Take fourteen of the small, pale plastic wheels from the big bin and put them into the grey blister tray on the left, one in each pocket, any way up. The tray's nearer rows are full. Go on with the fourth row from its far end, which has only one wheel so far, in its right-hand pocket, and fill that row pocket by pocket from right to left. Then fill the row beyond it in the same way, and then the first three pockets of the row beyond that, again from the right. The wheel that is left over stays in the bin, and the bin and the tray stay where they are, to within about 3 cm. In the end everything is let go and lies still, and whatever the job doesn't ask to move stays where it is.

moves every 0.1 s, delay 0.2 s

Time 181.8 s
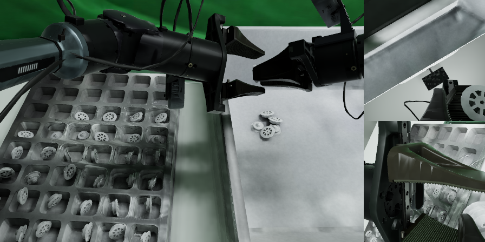C547 R531580349420551532560569539019 L532581351590539520502450587053

hold
R500500500500500500508 L499500499501501500460
R500500501 L499501499501500500460
L499501499500500500468
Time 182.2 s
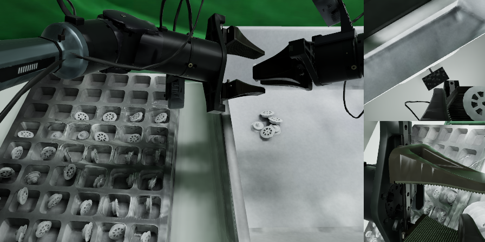C547 R531580349420551532560569540019 L532581351590539520502450587046

L499501499500500500481
L499501499500500500481
L499501499500500500481
hold
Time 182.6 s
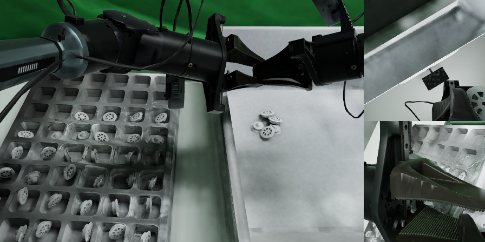C547 R531580349420551532560569540019 L532581351590539520502450587027

hold
hold
hold
L500501498
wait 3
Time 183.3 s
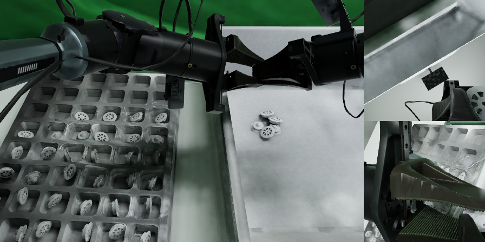C547 R531580350420551532560569540019 L532581351590539520502450587027

R501499500500501500529 L500500499
R502499500500501500529 L499500499
R510499499501502499516 L489496498500499500490
R519499498501504498500 L480492498499497500490
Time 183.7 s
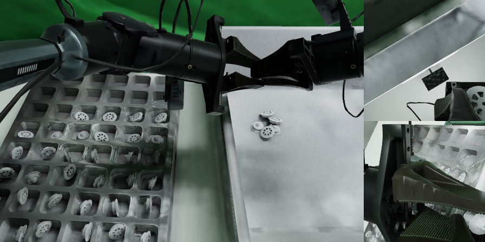C547 R531579350420551532560569540039 L532581351590539520502451587027

R523504501502501493500 L467490500498495501490
R523511504502498489500 L458488504497493502490
R520516505502496486500 L454490505496493503490
R517519505501494486500 L454495505495493505490
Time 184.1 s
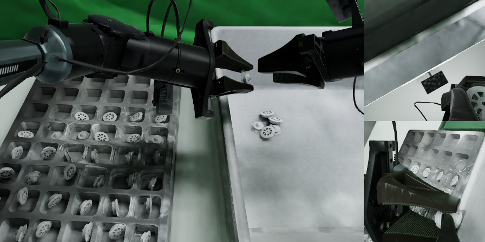C547 R536579351422552535563567540047 L526581349588541522501452588027

R514522505500493486500 L454498506494493505490
R512522504500493486500 L455500507493493506490
R511521504500492486500 L455502507492493506490
R509521504500492486500 L455503508492492507490
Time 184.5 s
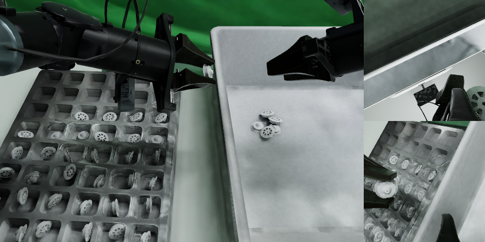C547 R540582354429562533569555546047 L511581351584547526496457590027

R507520503499492487500 L455504508492492507490
R507521502499492487500 L455506509492492507490
R506521502499492486500 L455506510491491507490
R506520502500492486500 L456505510491491507490
